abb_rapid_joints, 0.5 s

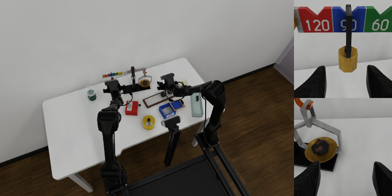R joints 23 99 -44 36 -25 -21, 435 -196 154, 87 7 -49, 4 -100 -9, 50. L joints -22 123 -76 -30 -33 22, 563 115 157, 96 -14 -26, -14 -99 0, 39. Camera -316 243 1181, 53 -23 -81, -40 -92 0
T_ROB_R: MoveAbsJ [22.8,98.6,-44.4,35.5,-25.1,-20.6], vmax, fine, tool0;
T_ROB_R: g_MoveTo 49.6;
T_ROB_L: MoveAbsJ [-21.8,123.4,-76.2,-29.7,-32.7,22.1], vmax, fine, tool0;
T_ROB_L: g_MoveTo 38.9;

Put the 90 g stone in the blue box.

T_ROB_R: MoveAbsJ [32.3,117.4,-63.0,58.5,-35.0,-35.5], vmax, fine, tool0;
T_ROB_L: g_MoveTo 40.1;
